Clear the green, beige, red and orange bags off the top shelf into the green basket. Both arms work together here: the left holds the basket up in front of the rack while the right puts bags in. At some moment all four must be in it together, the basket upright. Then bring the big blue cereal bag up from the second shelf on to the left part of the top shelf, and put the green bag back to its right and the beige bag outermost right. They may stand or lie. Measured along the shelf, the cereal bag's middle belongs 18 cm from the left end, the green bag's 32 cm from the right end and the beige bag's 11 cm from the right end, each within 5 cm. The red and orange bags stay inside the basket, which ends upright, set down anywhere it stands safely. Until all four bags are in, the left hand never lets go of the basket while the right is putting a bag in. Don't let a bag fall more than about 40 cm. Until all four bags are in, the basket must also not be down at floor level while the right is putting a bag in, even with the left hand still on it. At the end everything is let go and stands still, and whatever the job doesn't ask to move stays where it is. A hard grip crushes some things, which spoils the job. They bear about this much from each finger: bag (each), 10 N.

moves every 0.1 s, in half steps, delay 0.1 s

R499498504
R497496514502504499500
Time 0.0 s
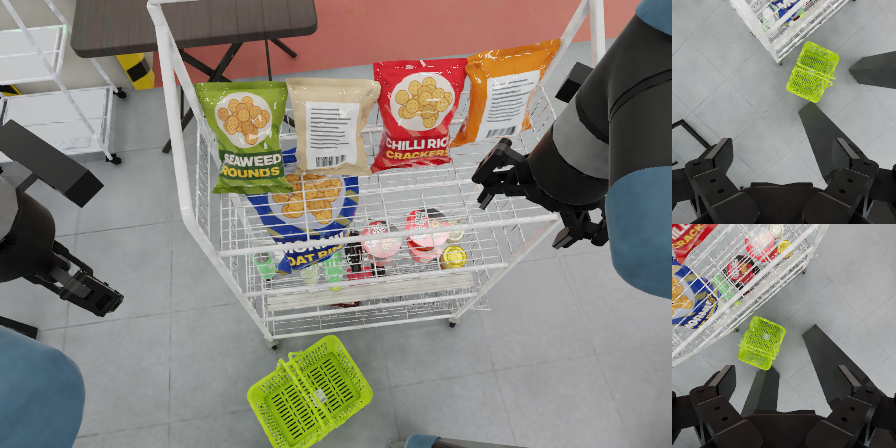C565 R553618305499600501584501446085 L430616286501600502584500446085

R491492529502510499500
R485488544505516497500
R477484560507522498500
R470482573509526498500
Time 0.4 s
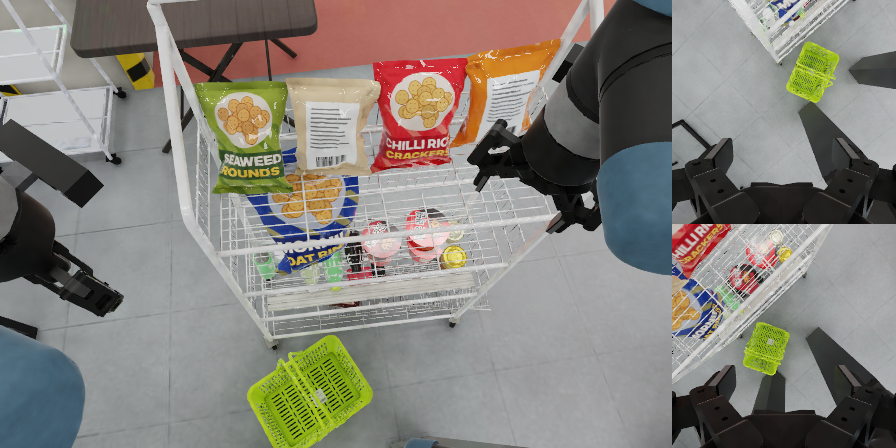C565 R551617311501600503580501440085 L430616286501600502584500446085

R461480583511530499500
R453480591513532499500
R441482597514534501500
R429486602514536503500
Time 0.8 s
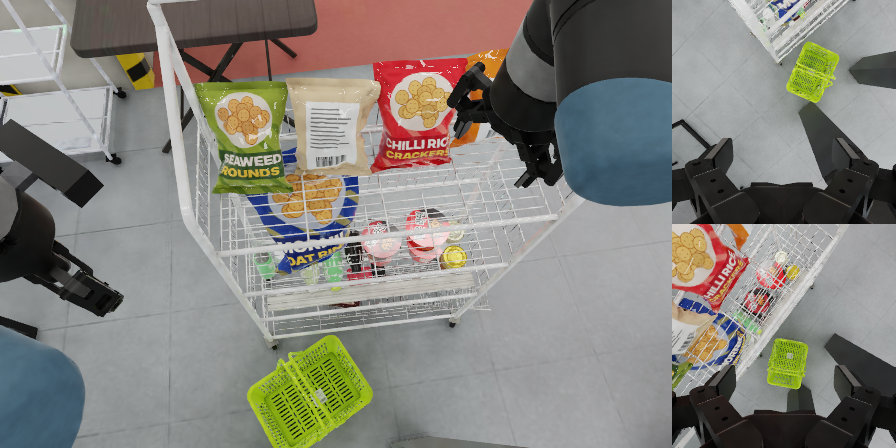C565 R544613327503599510567506426085 L430616286501600502584500446085

R417490603515536506500
R407492603515538506500
R399496599515536508500
R393500593514536510500
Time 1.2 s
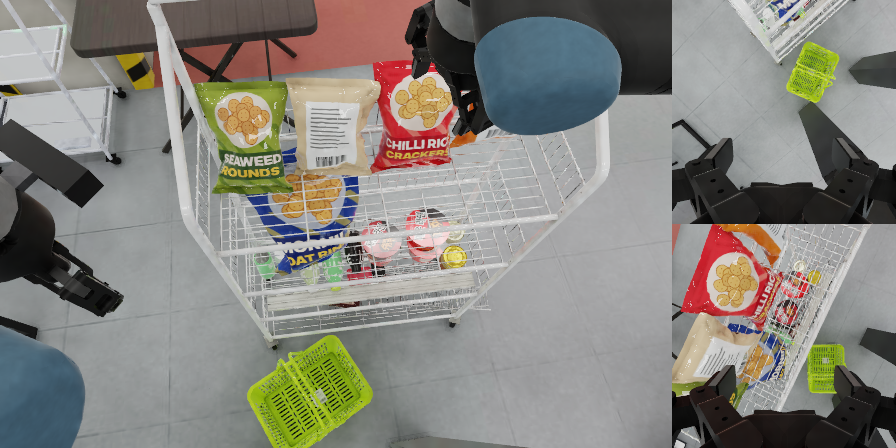C565 R529610346503598519548516414085 L430616286501600502584500446085

R391506584514534512500
R389508574513534514500
R392510564511530513500
R398510553511526513500
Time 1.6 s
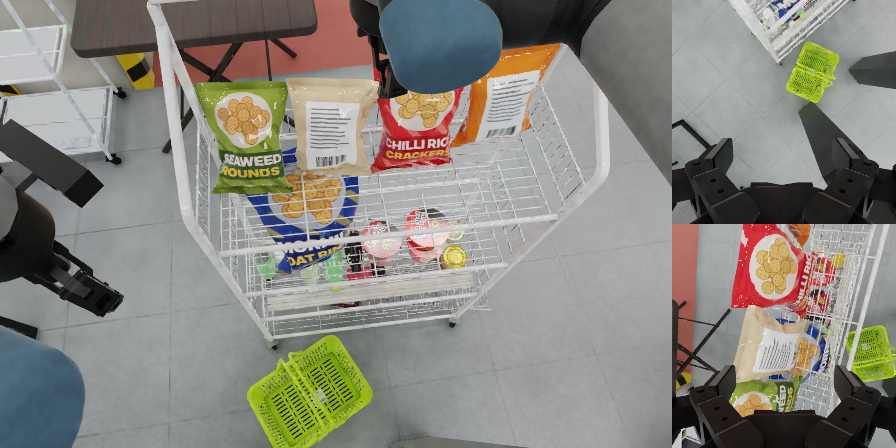C565 R509611361501596528527527407085 L430616286501600502584500446085

R409512543509522513500
R424512533505520512500
R441510522504514507500
R462508513501508504500
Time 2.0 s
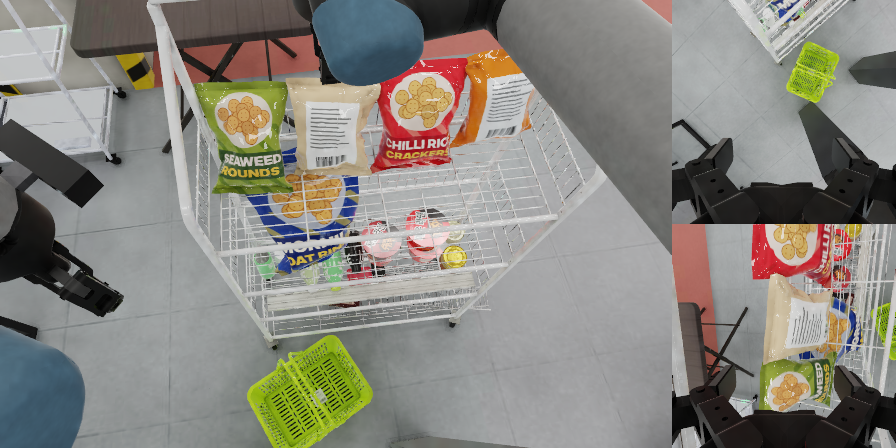C565 R493612369497594533511533406085 L430616286501600502584500446085

R483506504
R496504501
hold
R499504498
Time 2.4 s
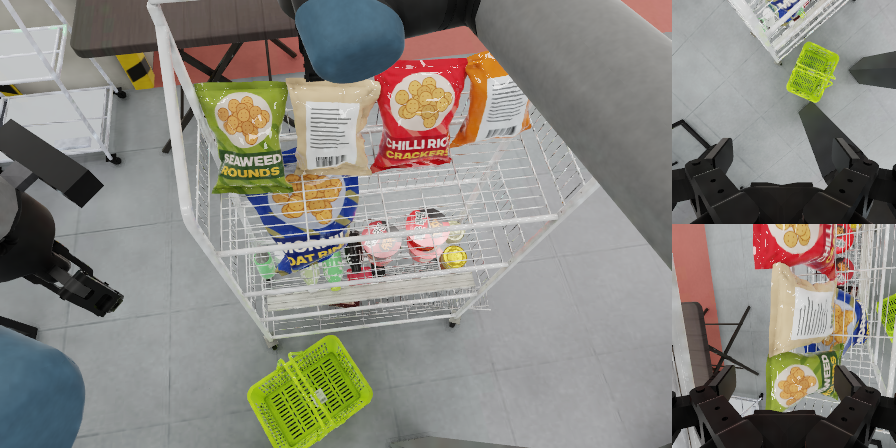C565 R490613370497594534508534406085 L430616286501600502584500446085

R499504498
R499504498
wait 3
L501504502
L507518512500494500500
L519538525500488500500
L528560536498482500500
L539578543498478500500
L544596546498472500500
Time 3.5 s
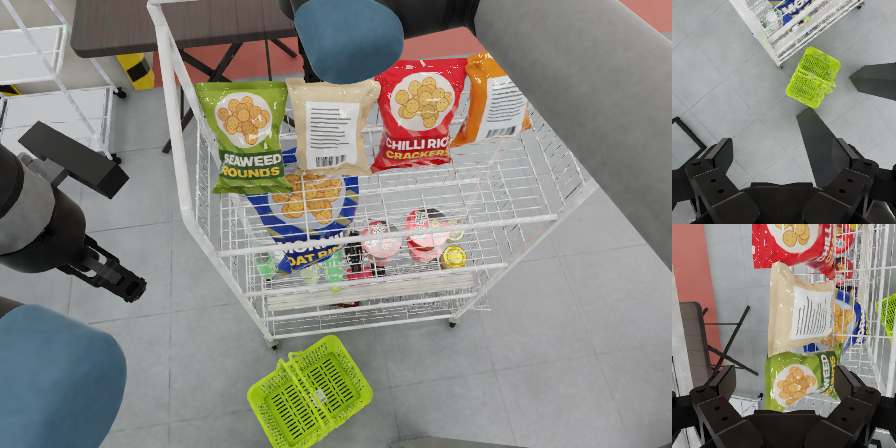C565 R490613370497594534508534406085 L434623291502600502588499453085

L553614546498468500500
L556626541498464501500
L558636531498462501500
L559644519498460501500
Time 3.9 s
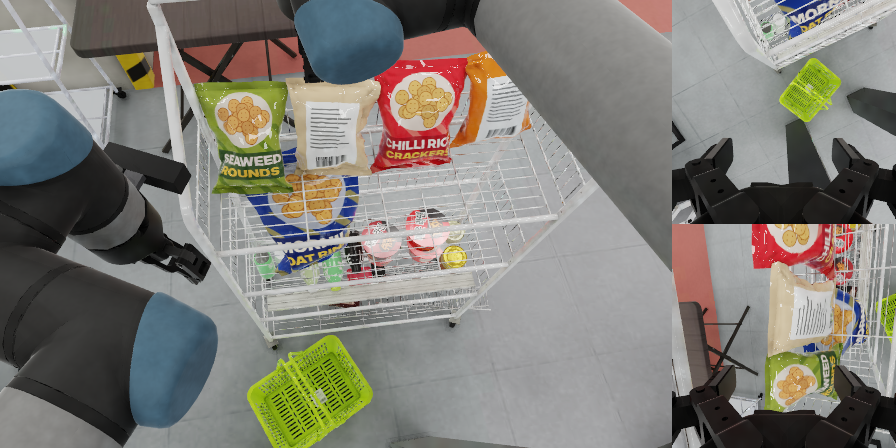C565 R490613370497594534508534406085 L443643299501600501596499472085

L556648506498458500500
L553648493498456500500
L546644480498454500500
L539638468498456501500
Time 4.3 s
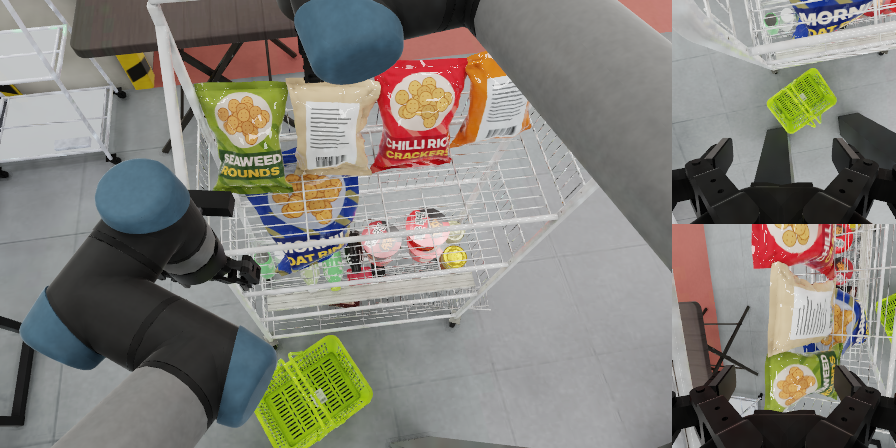C565 R490613370497594533508534406085 L453670300501600501600499499085

L531628456498456501500
L525616449500458502500
L516602444500460500500
L508588442500462500500
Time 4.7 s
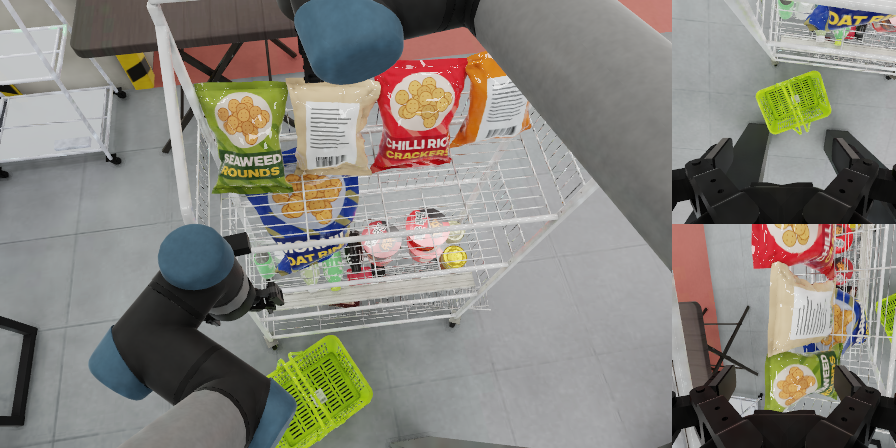C565 R490613370497594533508534406085 L459692293501600501596499527085

L502574443498466501500
L499560446498468501500
L497548452498474501500
L496536460500478500500
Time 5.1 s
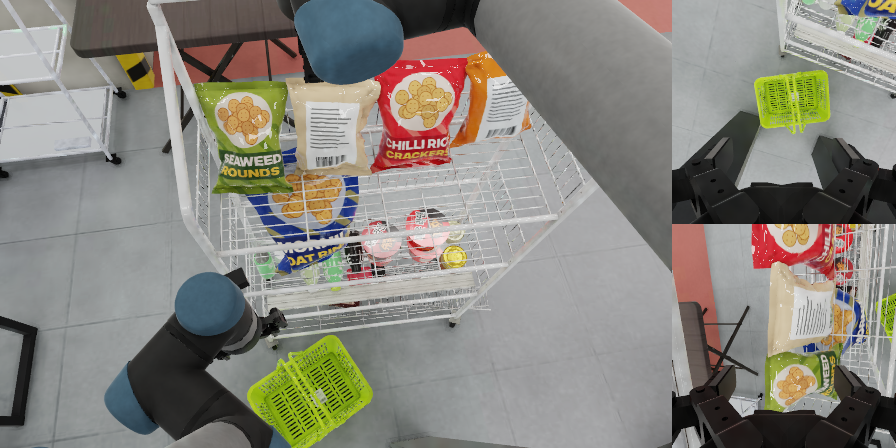C565 R490613370497594533508534406085 L460705283500600500588500547085

L496526468500484500500
L495514480500490500500
L496506491
L499502496
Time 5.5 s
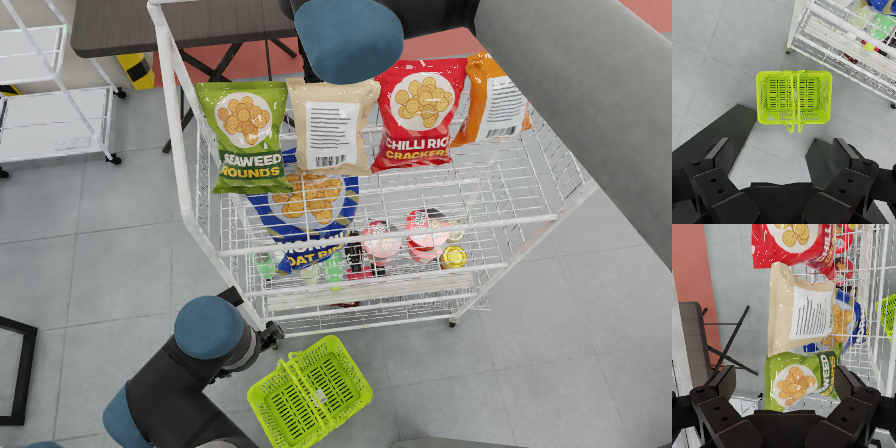C565 R490613370497594533508534406085 L459709279501600501583499555085

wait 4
L501504502
L510510509
L524520520
L538534530
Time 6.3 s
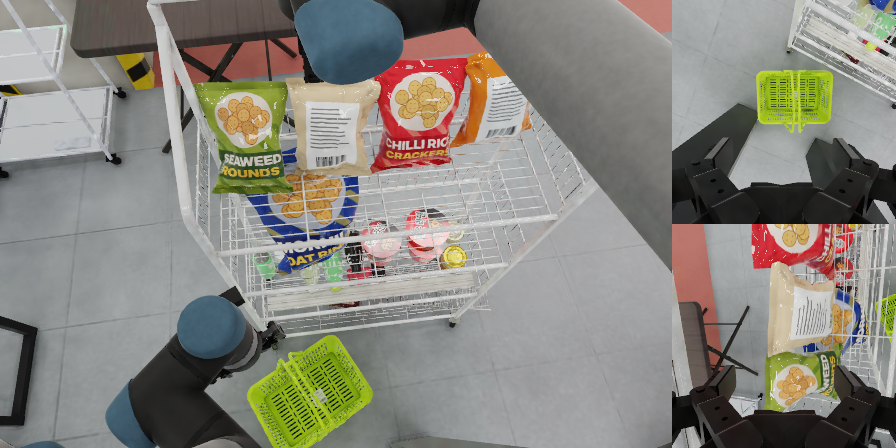C565 R490613370497594533508534406085 L460710279500600500583500555085

L548548539
L557564543
L565580547
L569598546
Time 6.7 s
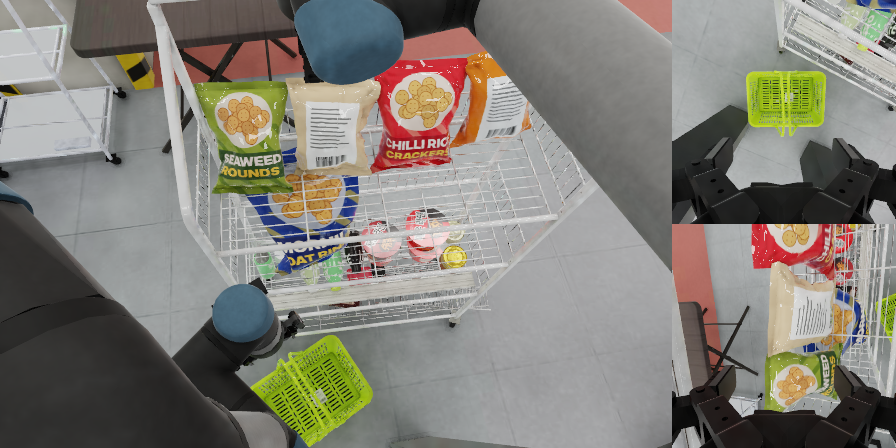C565 R490613370497594533508534406085 L469720286500600500583500555085

L569616540
L567632531
L561646521
L553658511
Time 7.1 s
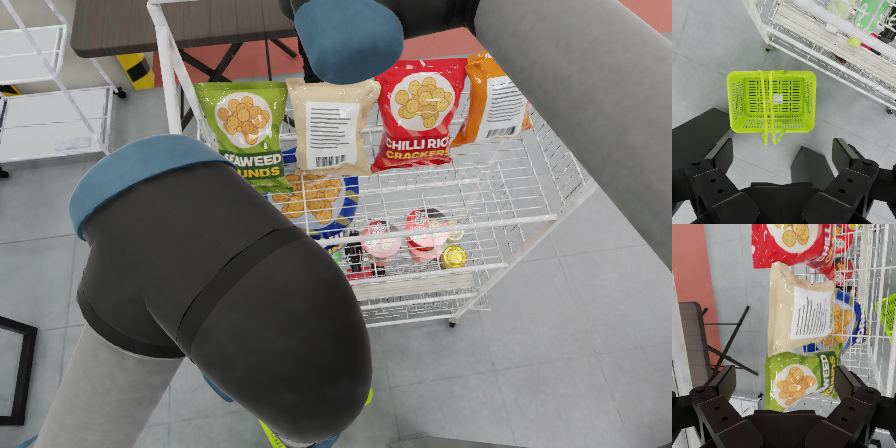C565 R490613370497594533508534406085 L481742293500600500583500555085

L542668498
L530674487
L515676473
L501672463
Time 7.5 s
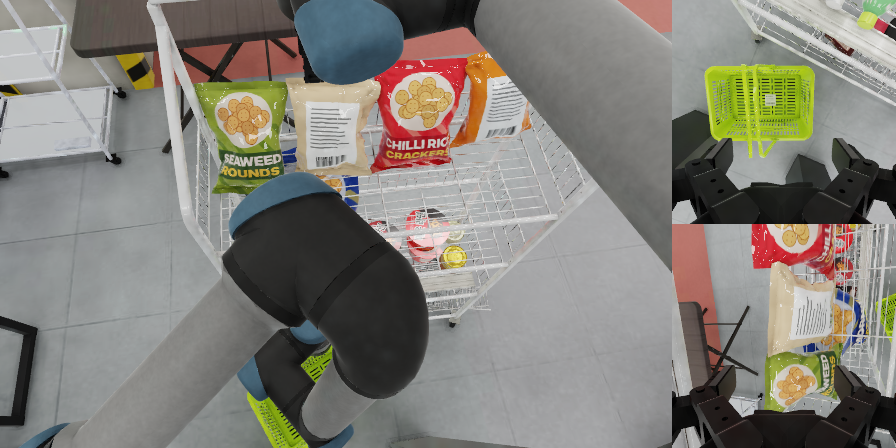C565 R490613370497594533508534406085 L488772292500600500583500555085

L489664454
L478652449
L468638445
L464620446
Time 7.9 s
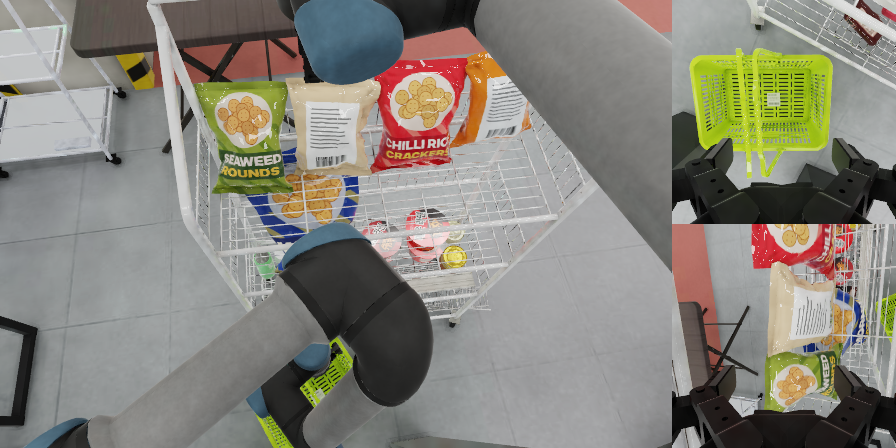C565 R490613370497594533508534406085 L486802284500600500583500555085

L463600450
L465580456
L473558469
L484536482
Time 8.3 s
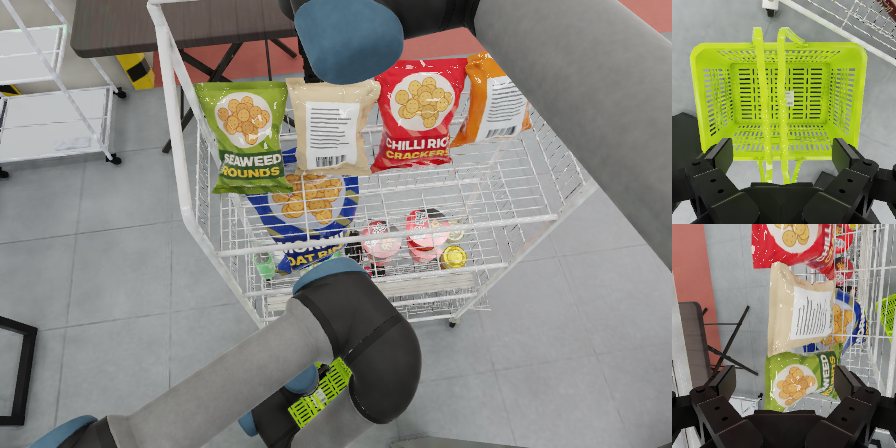C565 R490613370497594533508534406085 L479819275500600500583500555085

L494516492
L499504498
hold
hold
